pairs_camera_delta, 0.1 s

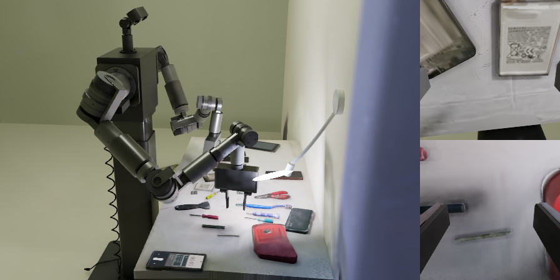R 95 239 1610, 0 92 40, 97 9 -21, 54. L -9 125 1964, -15 92 35, -22 32 -92, 80. Camera 869, 0 -94 -34

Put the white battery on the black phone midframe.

R: position x=+1 y=+1 z=+1 rotation rx=-0.5 ry=-2.2 rz=-0.6 grip=-2 | L: position x=-4 y=+4 z=-5 rotation rx=+0.2 ry=+0.4 rz=+0.1
